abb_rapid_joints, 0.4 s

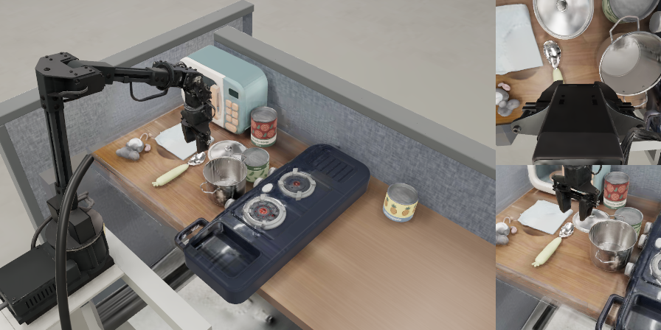R joints 2 8 18 3 61 10, 309 25 107, 0 1 -100, -13 -99 -1, 35. Camera -196 -623 787, 53 52 -68, 70 -71 0
MoveAbsJ [1.5,8.2,18.1,2.7,61.4,9.6], vmax, fine, tool0;
g_MoveTo 34.9;

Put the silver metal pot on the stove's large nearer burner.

MoveAbsJ [-3.9,12.4,16.1,2.4,59.1,6.2], vmax, fine, tool0;
g_MoveTo 34.5;
